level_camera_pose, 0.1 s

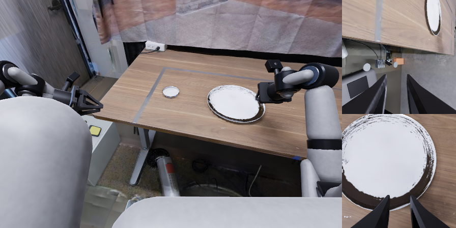R 341 418 492, -1 80 61, 100 1 0, 25. L -254 407 427, 77 57 28, 62 -77 -13, 24. Base. Camera 544, 0 72 70, 100 0 0
R585605373499580561600501500025 L436602357577557528562423487024 B500500500

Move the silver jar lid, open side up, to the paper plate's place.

L436602357577557528562423487023 B510497503
